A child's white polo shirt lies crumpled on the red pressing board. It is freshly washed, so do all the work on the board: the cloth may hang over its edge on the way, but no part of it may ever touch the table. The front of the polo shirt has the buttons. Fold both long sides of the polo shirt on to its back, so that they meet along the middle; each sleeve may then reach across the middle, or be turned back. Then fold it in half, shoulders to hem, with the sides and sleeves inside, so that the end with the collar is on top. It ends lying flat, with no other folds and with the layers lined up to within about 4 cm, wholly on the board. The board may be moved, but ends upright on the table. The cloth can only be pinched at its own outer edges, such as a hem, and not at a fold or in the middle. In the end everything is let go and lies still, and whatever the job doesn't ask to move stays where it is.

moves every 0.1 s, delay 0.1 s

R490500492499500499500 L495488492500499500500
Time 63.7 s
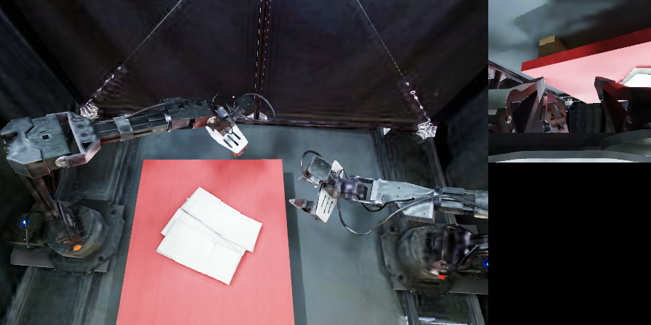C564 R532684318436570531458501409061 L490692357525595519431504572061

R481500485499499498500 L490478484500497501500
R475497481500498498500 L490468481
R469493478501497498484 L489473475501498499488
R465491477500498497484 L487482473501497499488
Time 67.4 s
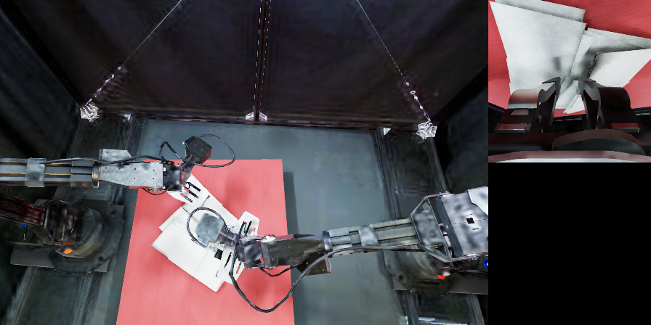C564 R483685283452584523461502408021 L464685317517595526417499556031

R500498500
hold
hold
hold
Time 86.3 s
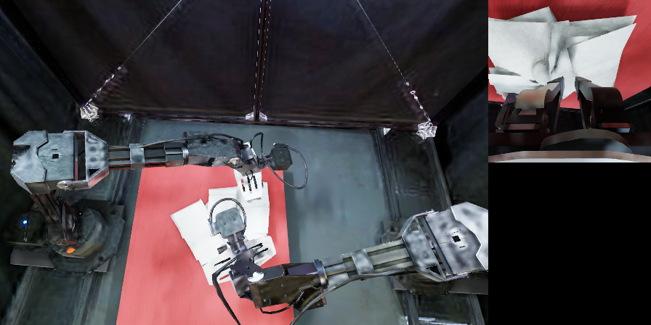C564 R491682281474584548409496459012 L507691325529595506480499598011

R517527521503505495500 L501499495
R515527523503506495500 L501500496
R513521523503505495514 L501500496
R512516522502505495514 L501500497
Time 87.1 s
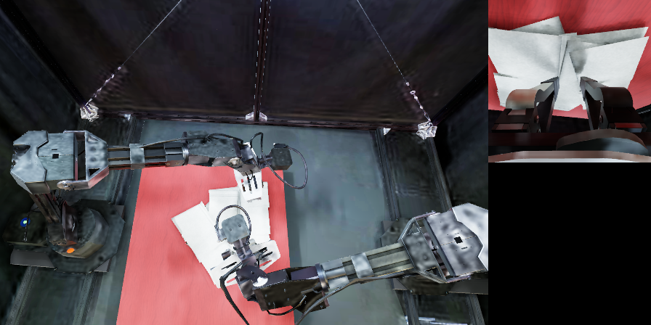C564 R493687281476584549409498459025 L507691324529595506480499598011

R508509519502505496500
R501487514501504497500
R494465506
R500461497498496499500
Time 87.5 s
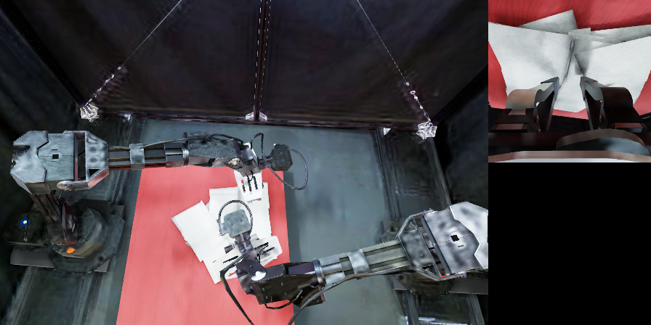C564 R495684286482584551407503463025 L507691324529595506481499598011

R510468491495490499500
R522474486493488500500
R531481484493488499500
R533487483494489499500
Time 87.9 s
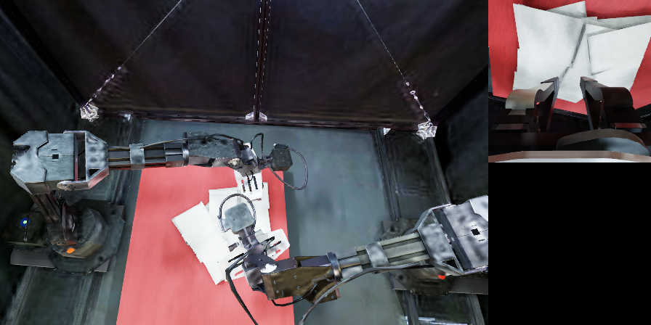C564 R501677283479587544412503452025 L507691324529595506480499598011

R523491486496492500500
R519494486497493500500
R518495489498494499500
R518495488498494500500
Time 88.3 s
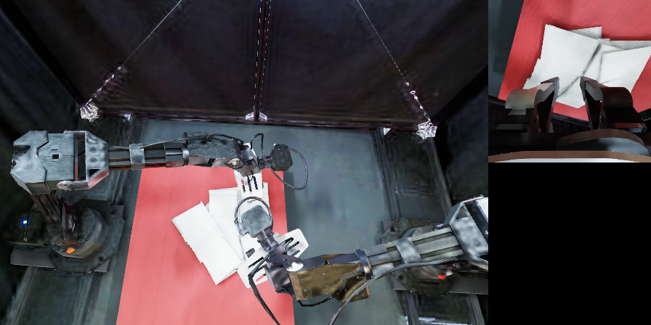C564 R509676280477589539416503446025 L507691324529596506480499598011

R515495489498495500500
R512496490498496500500
R510496492498496500500
R509497491498496500500
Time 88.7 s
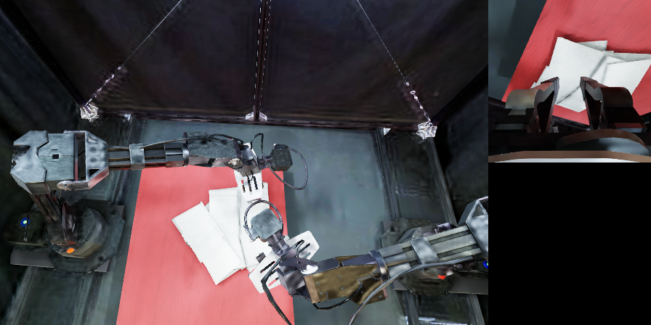C564 R513675278477590537418503443025 L507691324529596506480499598011

R509497492499496500500
R509497492499497500500
R508496492499497500500
R506497494499497500500
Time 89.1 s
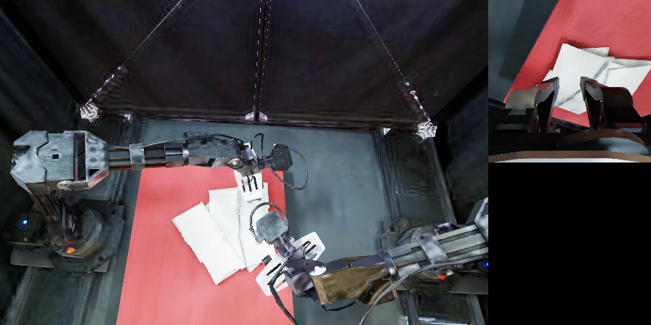C564 R516675276477590536419503441025 L507691324529596506480499598011

R503498495
R502498495
R500497496
R501498496
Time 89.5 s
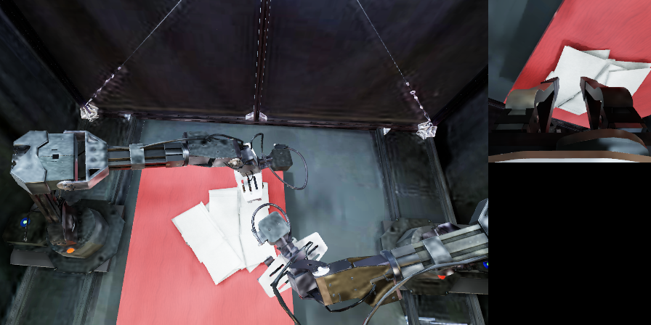C564 R516675276477590536420503440025 L507691324529596506480499598011

R501498496
R501498496
R500499497
hold
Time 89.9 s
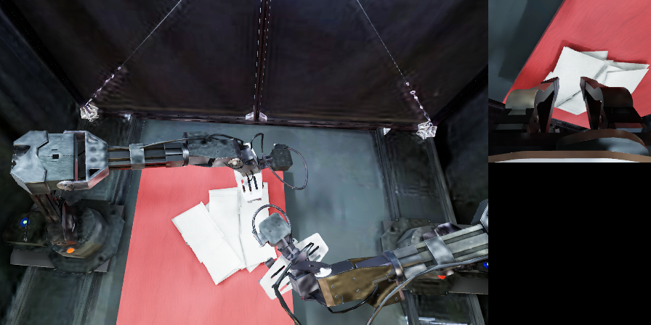C564 R517674275476591535421502439025 L507691324529595506480499598011

hold
hold
R485502503501501501500
R470505505502501502500
R464506508502502503500
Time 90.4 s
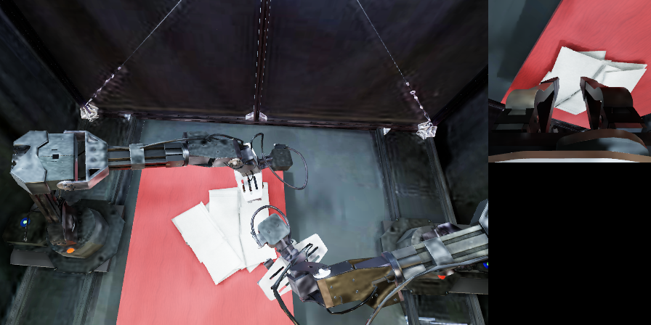C564 R513675274475590535421502439025 L507691324529595506480499598011

R461509512503502503500
R459512515504502503500
R463511514504502503500
R465514514503502502500
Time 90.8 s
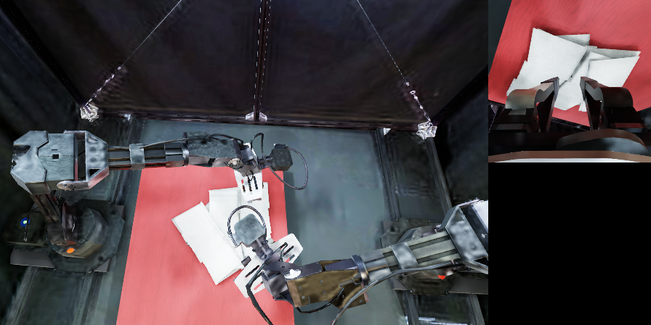C564 R501679277473588539420502440025 L507691324529595506480499598011

R467514514502502502500
R470516515501502502500
R477511513
R484511510
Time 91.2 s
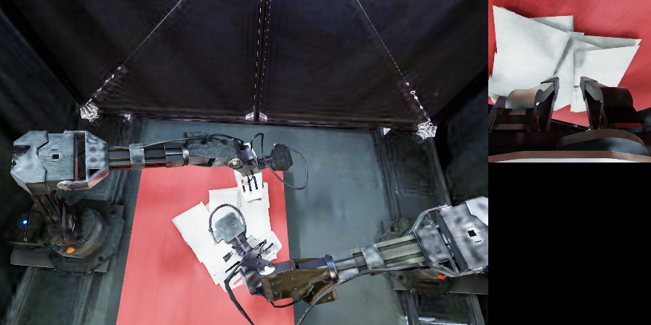C564 R492684281472587540420502440025 L507691324529595506480499598011

R488511508
R491513508
R492511508
R493509507
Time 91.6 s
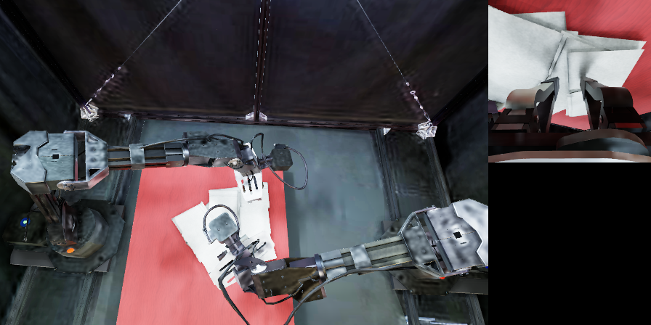C564 R490688281472587540420502440025 L507691324529595506480499598011

R495507507
R496508507
R497510507
R499513507
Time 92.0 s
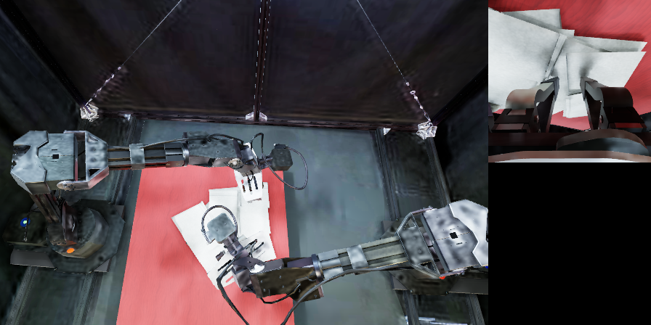C564 R488689281470586540421500439025 L507691324529595506480500598011

R500512507
R501513508501503498500
R502512508501503498500
R503512507500503498500
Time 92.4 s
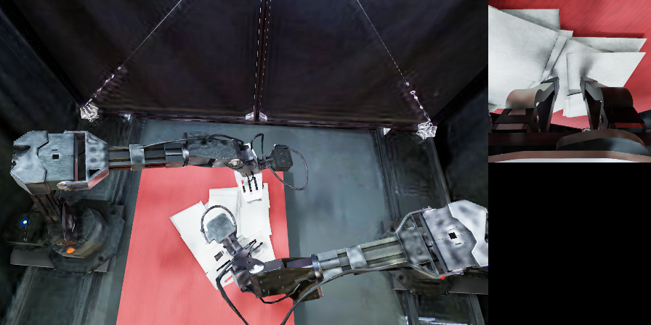C564 R488689281469586541420500439025 L507691324529595506481500598011

R503512507500502497500
R503512507500502497500
R503512506500502497500
R502510506500502498500
R502510506500502498500
R503511506500502498500
R503511506500502498500
R503512506500502497500
R503511506500502497500
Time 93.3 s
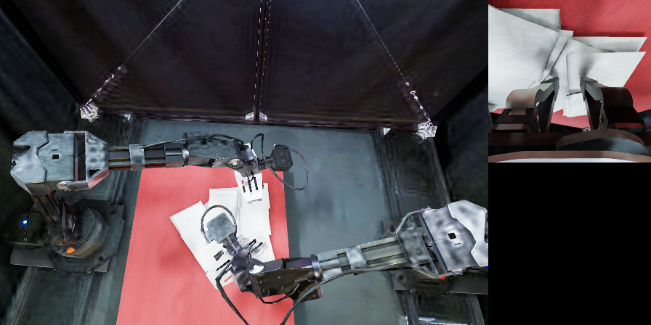C564 R488689282469586541420500440025 L507691324529595506481500598011

R503511506500502497500
R503510506500502497500
R503510505500502498500
R502510506
R503511506500502497500
R503510506500502497500
R502510505
R502510505
R502509506
R503510505
R502510506
R502510505
R502508505
R503506506500502498500
R502506505499501498475
R503507505499501498475
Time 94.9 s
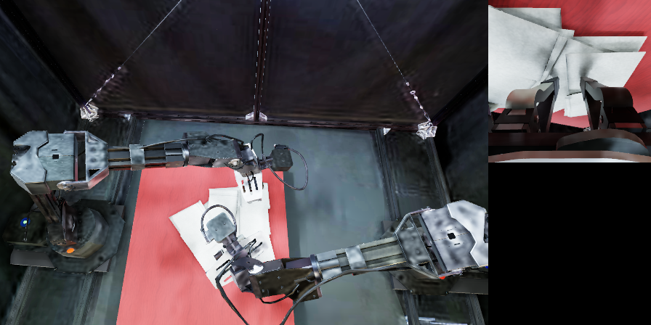C564 R488689282469586541420500440013 L507691324529595506481500598011

R503507505500502498487
R503507505500502498489
R503507506500501498489
R503507504500501498489
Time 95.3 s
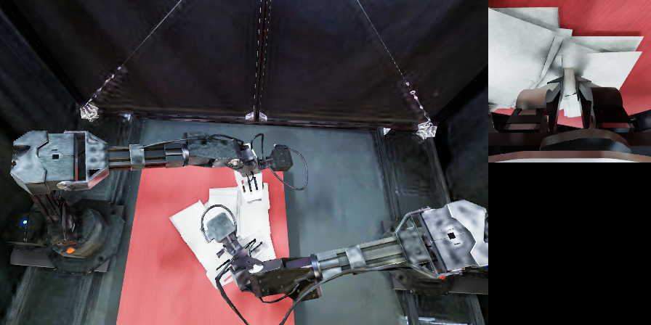C564 R488689282469586541420500440012 L507691324529595506481500598011

R501499504
R500491503
R498483502
R495478501
R495482500
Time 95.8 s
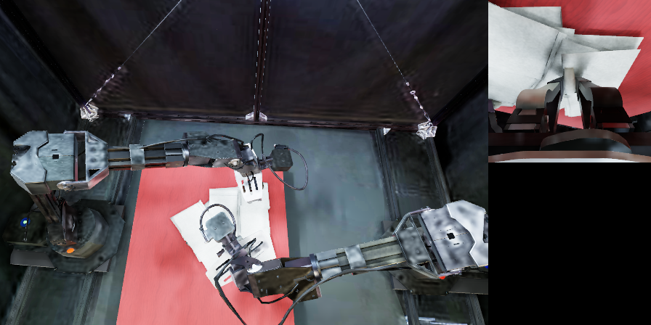C564 R488686282472587541420503440012 L507691324529595506481500598011

R496488501
R496491501
R496492501
R496492501
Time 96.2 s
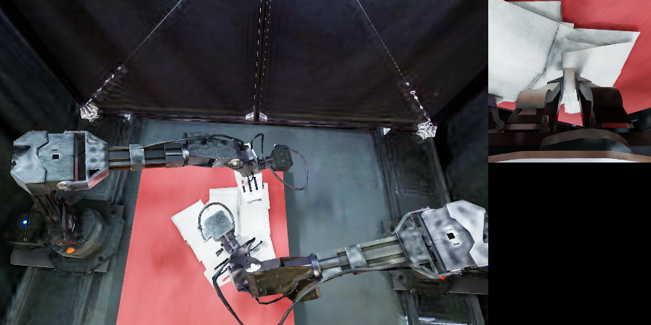C564 R488684282472587541419502441011 L507691324529595506481500598011

R497494502
R498496501
R499497501
R500498501
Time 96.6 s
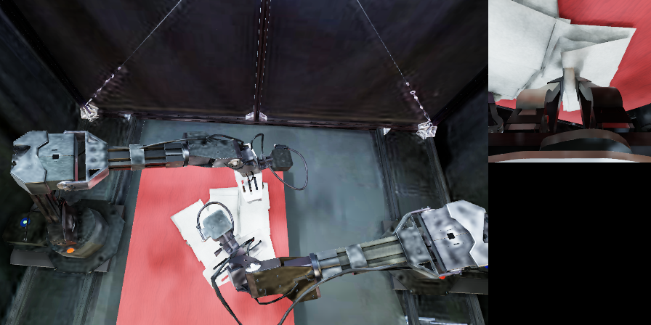C564 R487684282472587541419502441011 L507691324529595506481500598011

R500498502
R500498501
R500499502
hold
R500497500
hold
R494480495503500497509
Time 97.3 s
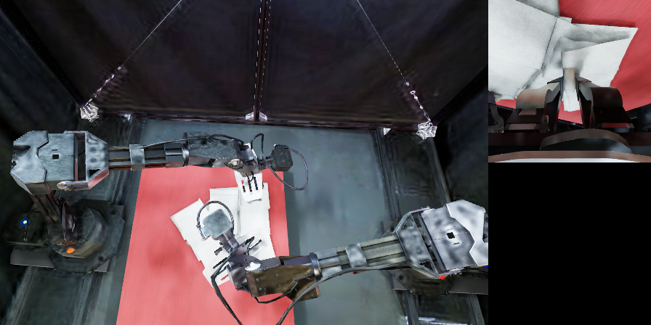C564 R487682282472586542419502441012 L507691324529595506481500598011

R488462490505501493500
R481461480506500494500
R477469471506500496500
R472483466504499501500
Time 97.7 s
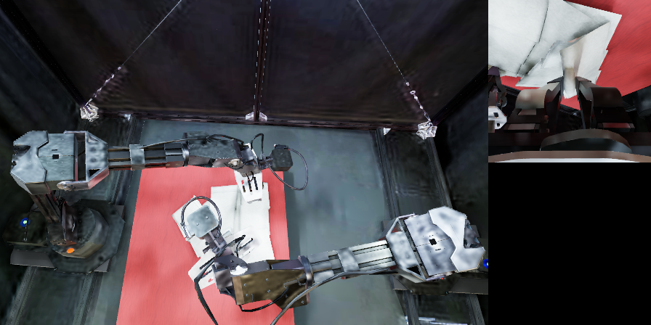C564 R481668279476585547419509443012 L507691324529595506481500598011

R470494465503499504500
R475501472502499505500
R478514475500499506500
R478525476498499508500
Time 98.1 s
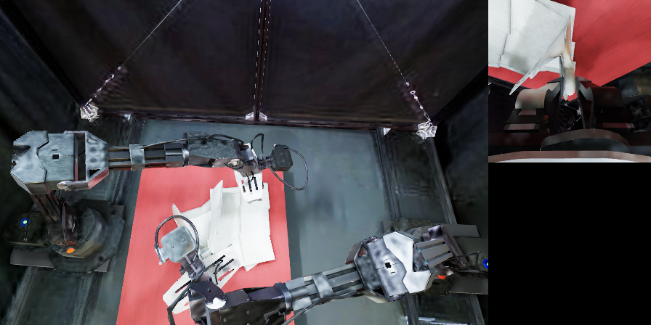C564 R472666271471583548418505442012 L507691324529595506481500598011

R479527477498499508500
R483534479497499505500
R487541481497499502500
R490541482497499501500
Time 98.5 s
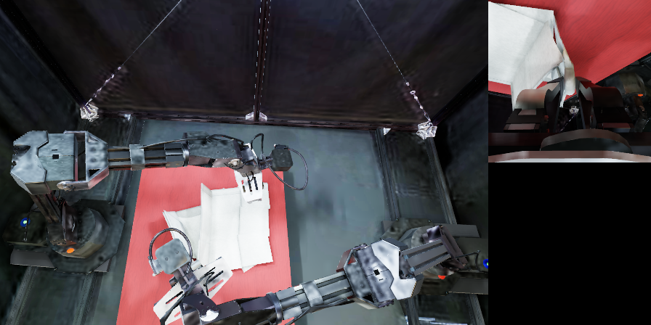C564 R465674266463581546418496443012 L507691324529595506481500598011

R492544482496498499500
R494556481494498496500
R498556483495499494500
R503548487497500493514
